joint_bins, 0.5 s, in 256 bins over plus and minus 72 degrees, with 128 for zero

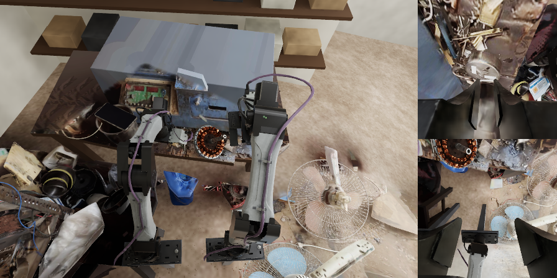R joints -11 86 111 -87 -6 -11, 278 -193 315, 47 2 -88, 2 -100 -1, 87. L joints -4 122 94 -49 -2 97, 465 157 54, 23 2 -97, -96 20 -22, 21. Camera -112 -42 984, 51 -3 -86, -5 -100 1

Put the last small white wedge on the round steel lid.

128 128 128 128 128 128 255 128 130 128 131 128 128 48
